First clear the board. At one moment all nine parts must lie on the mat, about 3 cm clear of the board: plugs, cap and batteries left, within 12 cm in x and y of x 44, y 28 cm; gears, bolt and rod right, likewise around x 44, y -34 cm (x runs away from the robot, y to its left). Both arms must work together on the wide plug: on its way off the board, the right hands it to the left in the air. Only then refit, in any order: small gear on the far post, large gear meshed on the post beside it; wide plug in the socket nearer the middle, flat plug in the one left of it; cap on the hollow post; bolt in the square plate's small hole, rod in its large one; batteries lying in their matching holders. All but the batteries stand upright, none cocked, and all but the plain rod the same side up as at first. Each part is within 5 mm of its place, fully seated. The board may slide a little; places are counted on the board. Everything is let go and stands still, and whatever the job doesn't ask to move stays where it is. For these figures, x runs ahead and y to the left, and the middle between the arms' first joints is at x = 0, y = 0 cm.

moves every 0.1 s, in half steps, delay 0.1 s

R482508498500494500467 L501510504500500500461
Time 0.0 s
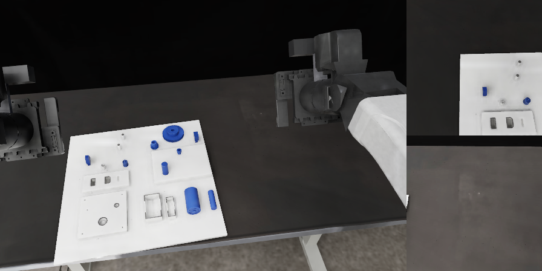C547 R546620374491565575599500512074 L420622354489568572599500515074

R464516495500490500467 L501518511500500500461
R432536491498480500481 L503536519498498500474
R406560487494474499500 L504556526
R387580482490468498500 L508582533492498498511
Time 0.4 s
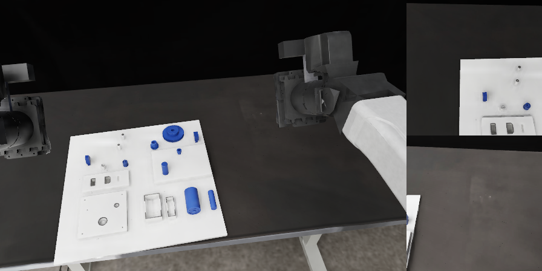C547 R539621373485564575598500520040 L420622356489566574599500515031

R378588484490466498500 L509596539490496498500
R373592488492466498500 L509600546492496498500
R371594490493466496500 L510598552496494499500
R371590490495466497500 L509596554
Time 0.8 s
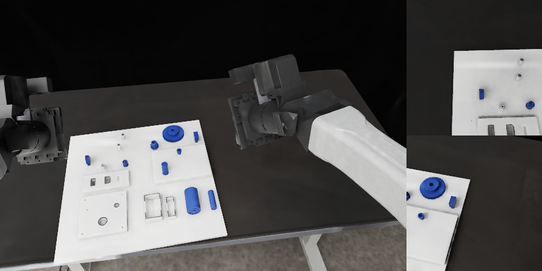C547 R518632370470568567591500541041 L422636362490570571599500515034

R370586492496466499500 L509594554500494502500
R373576497498468500500 L506582549500494500500
R374568499500468502500 L506572543
R398562495498472501500 L504560534
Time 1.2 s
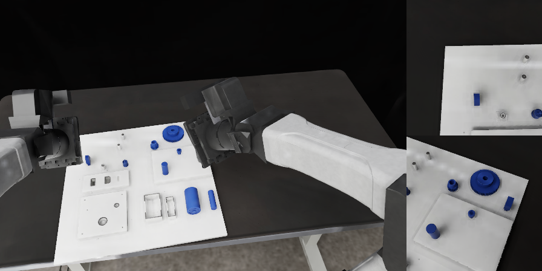C547 R497645367459570558581500558041 L423649369489571569599500516034

R417552493498476501500 L504554526500494500500
R449526499500484502500 L504542516
R470510503501490502500 L503532505
R484500504501494502500 L501524496
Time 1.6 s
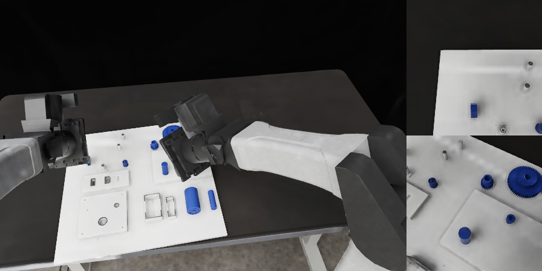C547 R487653366454572552575501566041 L424654374488570570599500517034

R489502503 L501522494
R492504500 L502524492494498500500
R494506500 L502524490494498500500
R494508499 L502520490494500500500
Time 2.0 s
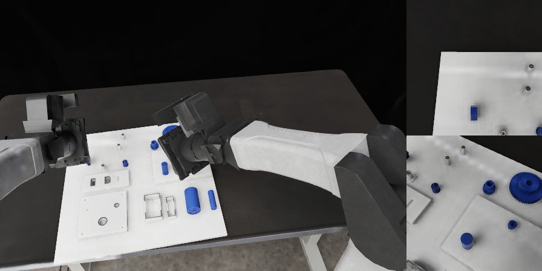C547 R486652367452571552574501567041 L424655374488570571598500518034

R496508499 L500512494
R499504498
hold
hold
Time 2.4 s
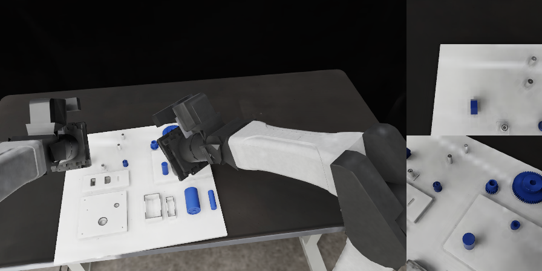C547 R485653366452571551573501568041 L424657373487571569598500518034

hold
R482498516502500500500 L494496523502500500500
R464496534503500503500 L490494547504498501500
R448506551 L483500574506496501500
R443518556 L477500591508496502500
R448524549 L476498587510496501500
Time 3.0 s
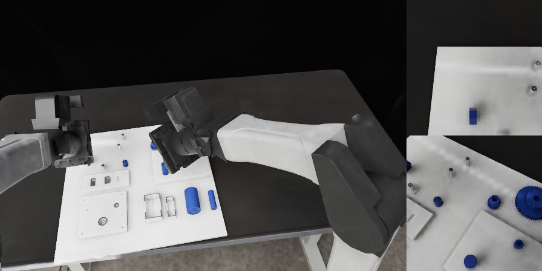C547 R479653372450570552573501568041 L424660379487573567598501518034

R465538532 L482510563508496500500
R481544518 L482518539508496500500
R494546509499502498500 L485524525506498501500
R496544507 L486522521
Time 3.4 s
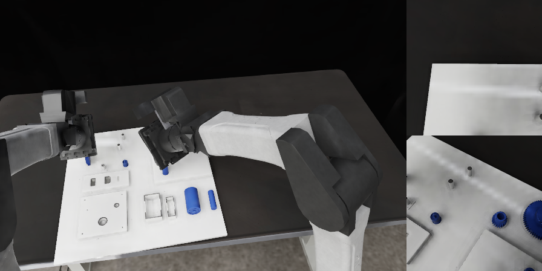C547 R473658378450570551572501569041 L422665387487572568598501519034

R499542504 L487520517
R502532500 L489512512
R504528499 L490512508
R507528496 L489514503502498500500
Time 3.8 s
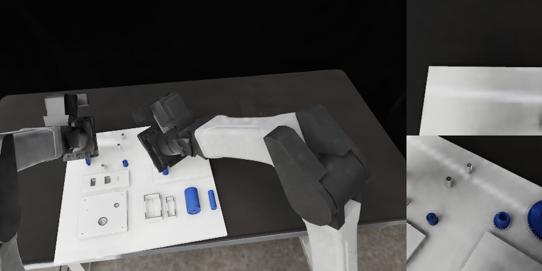C547 R472662379450570551572501569041 L422668389486571569598500519034

R510536494 L489518501
R511544490495502495500 L490522499
R513548489495502495500 L490524499
R514544487495502495500 L490518499
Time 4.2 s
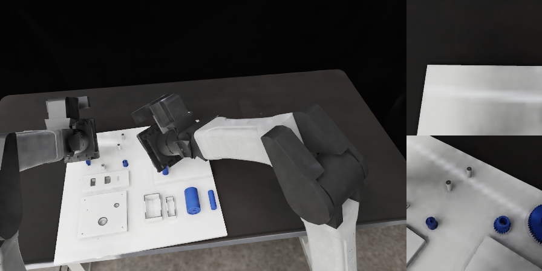C547 R471663380449569552572501569041 L422670389486571569598500519034

R514536487495502495500 L489510501
R513528489497502495500 L489504501
R511524490 L491500504
R513524491497502495500 L491502502
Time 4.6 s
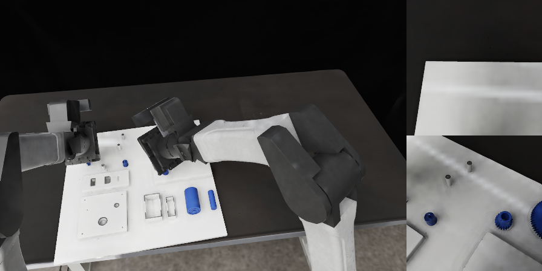C547 R471665380449569552572501569041 L422672389486571569598500519034

R513526489495502495500 L490502499
R515526489495502495500 L492502500
R515524491495502495500 L494504499
R510516494
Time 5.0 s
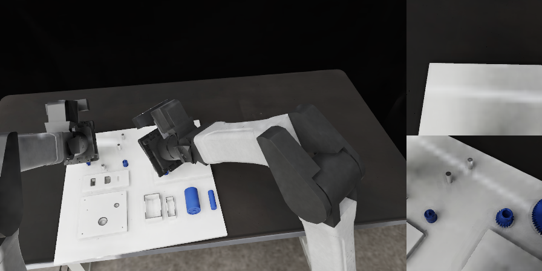C547 R472667379450570551572501569041 L421672390486571569598500520034

R504508499
hold
hold
hold
R502500500500500500460 L500500500500500500466
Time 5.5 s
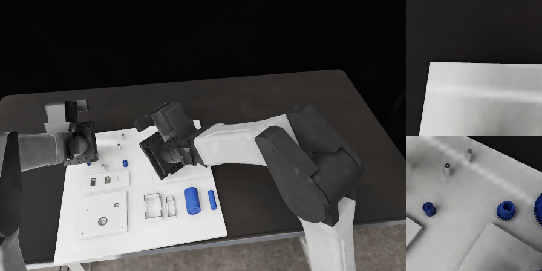C547 R472668378451571551572501569041 L421672389486571569598500520034

R502500500500500500460 L500500500500500500466
R502500500500500500473 L500500500500500500479
R500500498500500500488 L500500500500500500494
R500500498500500500488 L500500500500500500494
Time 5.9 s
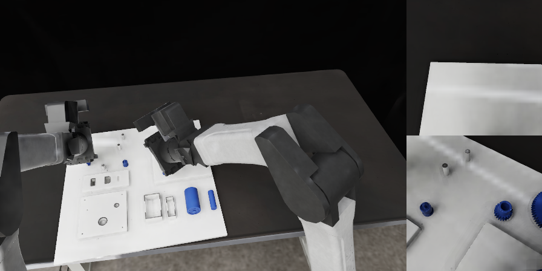C547 R473668378451571551573500569013 L421672389486571569598500520007

R500500498500500500488 L500500500500500500494
R497464505503500503490 L500460508504500499494
R493430513508500508490 L500418516510500501494
R495396513509502506490 L488386515510500501494
R495366511509502506490 L476358513512498501494
R515362522509506506490 L450382510510494501494
R539376533508512508490 L427426502504492501494
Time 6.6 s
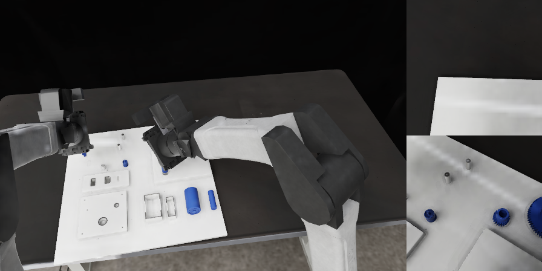C547 R472661379451570552573500569013 L418662392484568571598500522007

R556410533503514503490 L421476494496492501494
R577452538498518500490 L425506487490494499494
R581474539499520498490 L433512495490496498494
R583480540498520500490 L438512501493498496494
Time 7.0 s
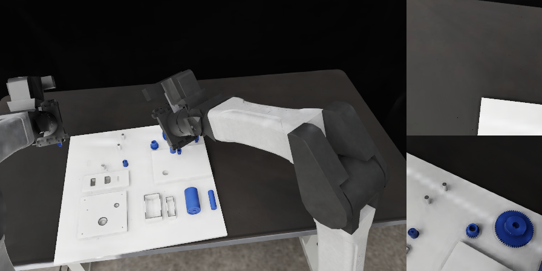C547 R480651385454569557578500563013 L404657392477567570595501530007

R561476528502514500490 L455502505
R560476532502514500490 L464510503497502497494
R561476536504514501490 L468522502496502499494
R568474548503516503490 L467536502497502497494
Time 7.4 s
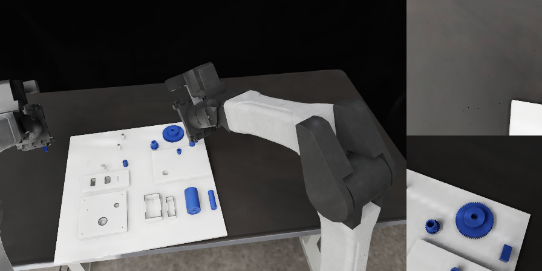C547 R491652392461570560584500554013 L394660391475570567594501534007

R554474540503514503490 L474528504
R557478543504514501490 L483520508
R555482545502514500490 L495516511504504501494
R561484551502516500490 L503522513504506501494
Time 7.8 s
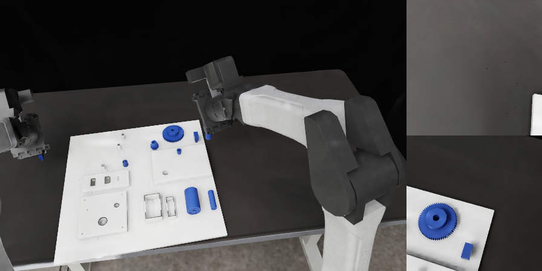C547 R502652398467570563589501546013 L390667390474572564593501536007

R547486543502512500490 L504524507
R557488545502514500490 L505524503
R556488547502514500490 L507518506
R564484556502516500490 L506512508504506499494
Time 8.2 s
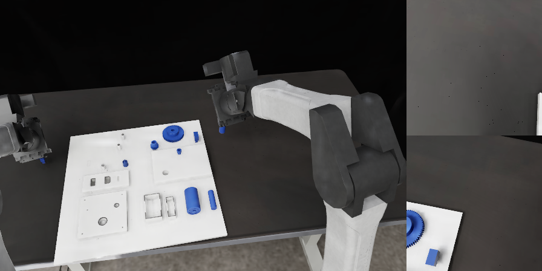C547 R511653405473570566593501537013 L389671390474572564593501536007

R550482546502512500490 L506508508504506499494
R555482545502512500490 L507508506
R557484543502514500490 L506508508
R567486552502516500490 L506508508
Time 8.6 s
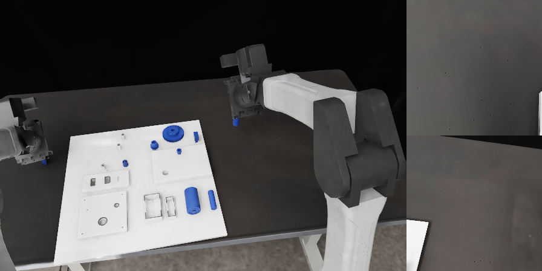C547 R521652412479570568596501529013 L390673390474571565593501535007

R551488542502512500490 L507508506
R557498543502514500490 L507504504
R557506543500516500490 L507502504
R563510551502520500490 L507500504
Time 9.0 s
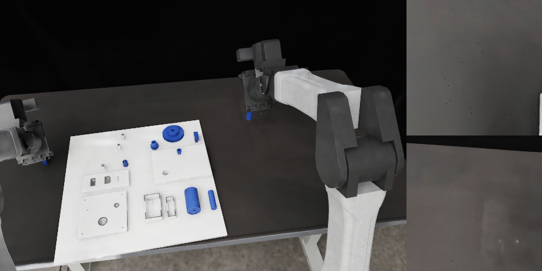C547 R531653418485570570598501521013 L389673391474571566594501535007

R545504540502514500490 L508502502
R533518525502510500490 L508502502
R518524519504506501490 L506502501
R512532518
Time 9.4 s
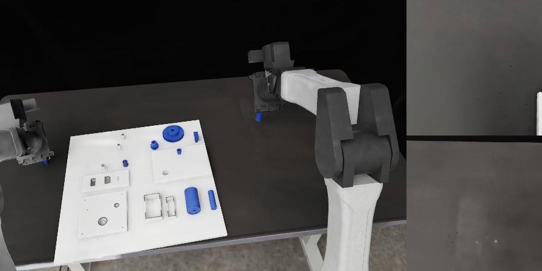C547 R538658422489572569599501514013 L390674391476571566594500534007

R507540512502502500490
R508540510
R503526511
R503516511
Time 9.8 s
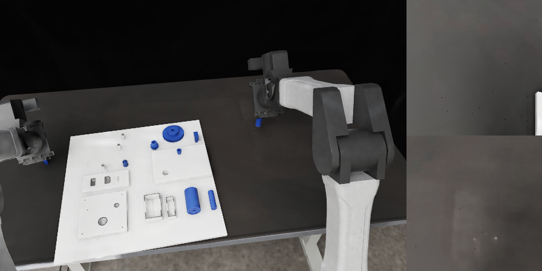C547 R538665422490573568599501514013 L390674391476571567594500533007

R505510512506500500490
R505512514506500500490
R505514512
R506518510
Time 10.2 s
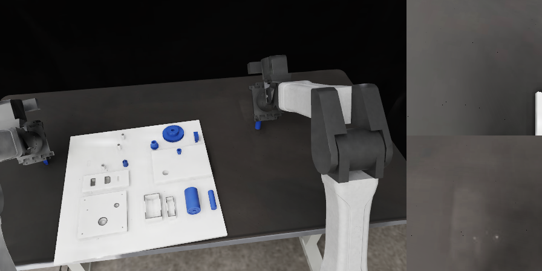C547 R538667422489572569599501514013 L390674391476571567594500533007

R506518510
R506512510
R506504510
R506500510
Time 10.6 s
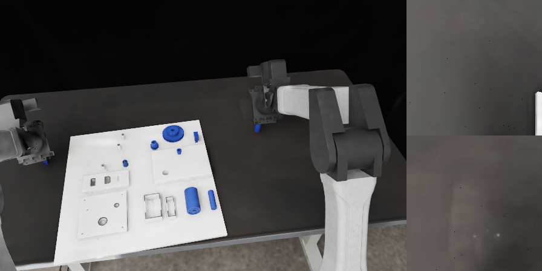C547 R538670422489572569599501514013 L390674391476571567594500533007

R506500508
R506500508
R506500508
R505502505
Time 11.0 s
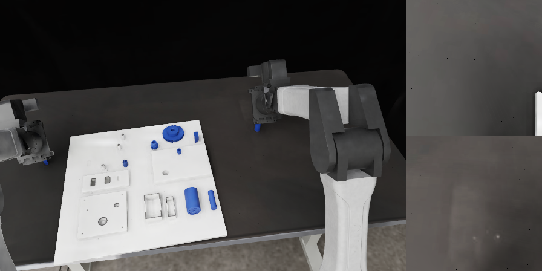C547 R538670423489571569599501514013 L390674391476571567594500533007

R505502505
hold
hold
hold
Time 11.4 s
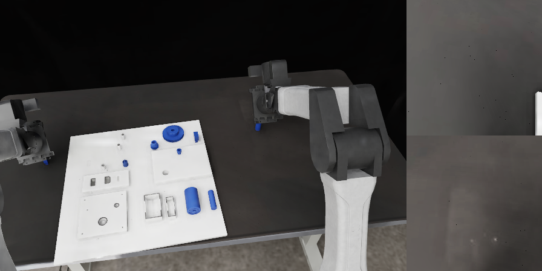C547 R539670423490571570599501514013 L390674391476571567594500533007

hold
R500500500500500500528 L500500500500498500530
R500500500500502500528 L500498500500498500529
R500500500500502500526 L498498500500498500526
R500498500500500500505 L498494500
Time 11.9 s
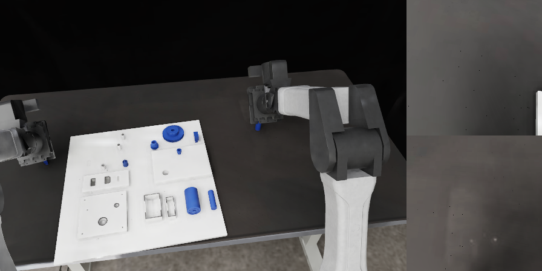C547 R539670423490571570599501514039 L390674391476571566594500533034

R500462492504500501500 L501464494504500501500
R502428482508500502500 L503434486508500502500
R492398459506498501500 L520410468508502502500
R483368438506494501500 L535386453508506502500
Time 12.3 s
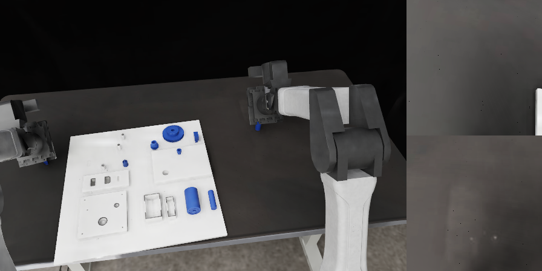C547 R539669422490571570599501514041 L391673390477571566594500533036

R439374423508484502500 L575394455507514504500
R401400409506474501500 L613418461506524501500
R366448394498464500500 L650458462500534500500
R356484385492458498500 L660486456496540499500
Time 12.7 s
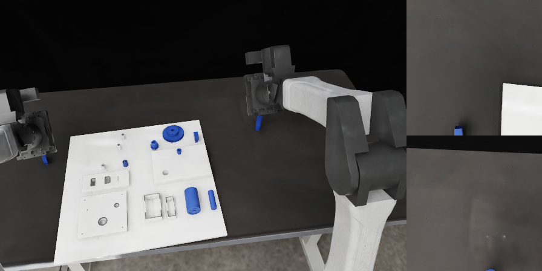C547 R531652413484566573598500521041 L402658385480567571596500526036

R364498385492458498500 L650494453496540501500
R373492389496460499500 L643488456500540502500
R379484399500462502500 L633476464504538501500
R380476405503464503500 L628472466506534501500
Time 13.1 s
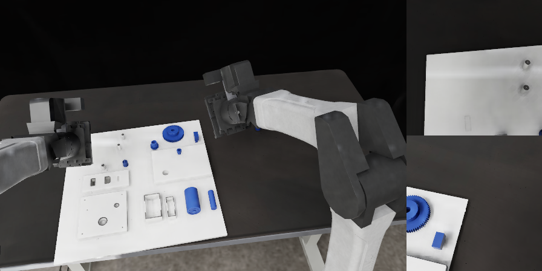C547 R508655396470570564591500542041 L427660378496571571600500505036

R402492422501472502500 L602482472502528500500
R421510437498478501500 L581498473498520501500
R459504465500488502500 L544500480498510501500
R481496487 L518500484
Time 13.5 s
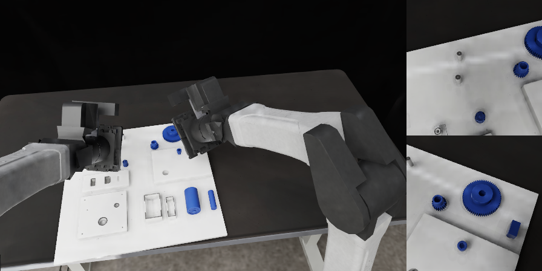C547 R491657383460572557582500558041 L444659375508570571599500489036

R496492499 L502494490
R498492500 L498492493
R499494498 L498490493
R499494498 L498492493
R499494498 L498490493
